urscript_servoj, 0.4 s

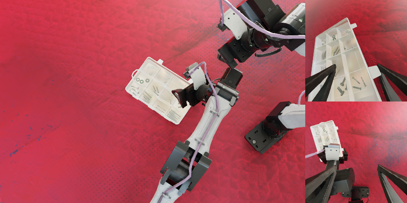R joints 7 72 77 -72 3 1, 271 -288 245, 37 -1 -93, 8 -100 4, 89. L joints -70 158 142 -64 -48 -59, 307 -164 43, 74 14 -66, -1 -98 -22, 90. Camera 125 126 923, 23 -18 -96, -62 -79 0
servoj([0.1178, 1.2644, 1.3400, -1.2629, 0.0552, 0.0205]) # right
rq_move(1) # right
servoj([-1.2156, 2.7637, 2.4829, -1.1099, -0.8390, -1.0354]) # left
rq_move(0) # left

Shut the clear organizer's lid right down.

servoj([-1.2214, 2.5288, 2.2632, -1.0763, -0.8268, -1.0321]) # left
